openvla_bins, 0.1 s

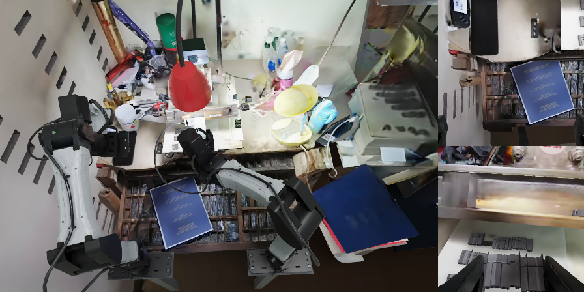R -81 -50 903, -17 -55 82, 98 -17 9, 45. L -320 3 783, -1 10 100, 100 -3 1, 98. Camera 850, -2 -54 -84

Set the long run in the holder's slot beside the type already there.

127 130 130 126 129 127 107 128 128 128 128 128 128 255
